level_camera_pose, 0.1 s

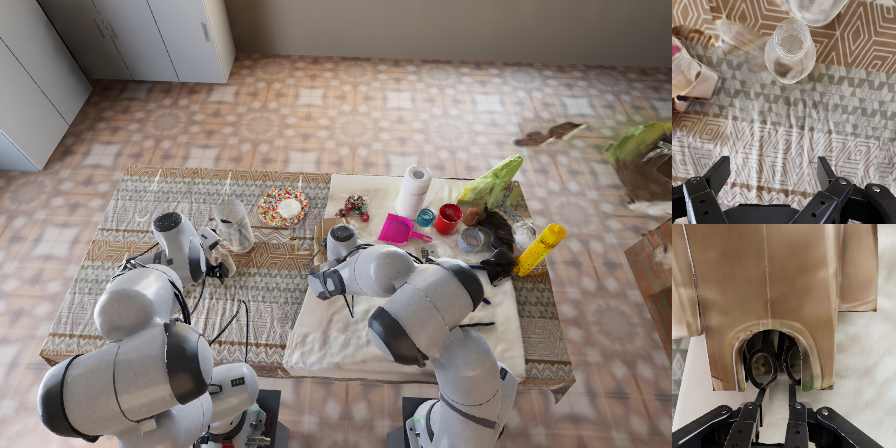R 24 1211 533, 1 100 1, 100 -1 2, 24. L -397 1082 479, 0 100 0, 100 0 8, 88. Camera 1229, 1 84 54, 100 -1 0
R506803383501600501600499502024 L401770370500600500600500508088

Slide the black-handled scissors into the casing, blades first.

R506804385500600500600500504024
